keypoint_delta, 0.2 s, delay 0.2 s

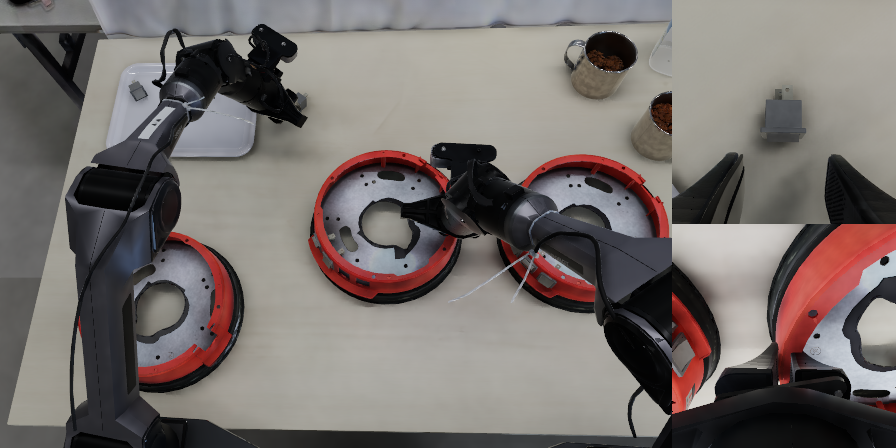R 125 790 331, 3 96 27, -99 0 11, 8. L -140 806 560, 30 89 34, 75 0 -67, 42. Camera 853, -6 92 39, 100 7 0

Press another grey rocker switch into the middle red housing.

R499509495495501495511502493 L506516507501500499494498504
